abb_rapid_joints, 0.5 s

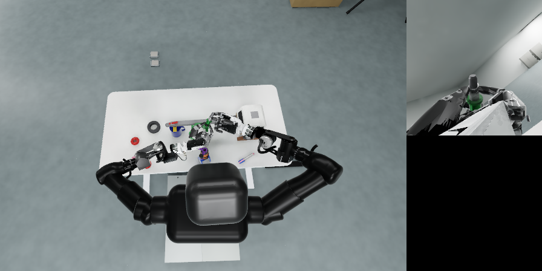R joints 121 -52 -40 112 54 19 9, 379 -20 431, 8 88 46, 74 26 -62, 12, tips -17 124 197, -18 158 214, -29 117 165, -49 121 160, -70 124 156. L joints -51 43 -27 -115 -121 -1 26, 352 -2 406, 81 -44 38, -43 -89 -12, 17, tips 20 110 206, 22 159 209, 30 114 158, 51 119 153, 72 125 149. Camera 2 26 1207, 35 -1 -94, 0 -100 1
T_ROB_R: MoveAbsJ [121.4,-52.0,-40.2,111.8,53.8,19.3,9.0], vmax, fine, tool0;
T_ROB_R: g_MoveTo 12.5;
T_ROB_R: Set_thumb [-17.4,124.0,196.9];
T_ROB_R: Set_index [-17.9,157.5,213.8];
T_ROB_R: Set_middle [-28.7,117.2,164.8];
T_ROB_R: Set_ring [-49.4,121.1,159.9];
T_ROB_R: Set_little [-69.8,124.1,155.5];
T_ROB_L: MoveAbsJ [-50.9,43.0,-27.2,-115.2,-120.9,-1.0,26.4], vmax, fine, tool0;
T_ROB_L: g_MoveTo 17.3;
T_ROB_L: Set_thumb [20.1,110.1,205.7];
T_ROB_L: Set_index [21.6,159.1,208.9];
T_ROB_L: Set_middle [30.2,114.3,157.6];
T_ROB_L: Set_ring [51.0,119.3,153.0];
T_ROB_L: Set_little [71.7,124.6,148.8];

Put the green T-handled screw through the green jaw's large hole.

T_ROB_R: MoveAbsJ [121.4,-52.0,-40.1,111.8,53.8,19.3,9.0], vmax, fine, tool0;
T_ROB_R: g_MoveTo 30.2;
T_ROB_R: Set_thumb [-17.3,121.1,198.1];
T_ROB_R: Set_index [-17.7,162.5,214.3];
T_ROB_L: MoveAbsJ [-51.0,43.0,-27.2,-115.2,-121.0,-1.0,26.3], vmax, fine, tool0;
T_ROB_L: g_MoveTo 0.0;
T_ROB_L: Set_thumb [20.1,110.2,205.7];
T_ROB_L: Set_index [21.6,158.9,208.9];
T_ROB_L: Set_middle [30.1,114.3,157.4];
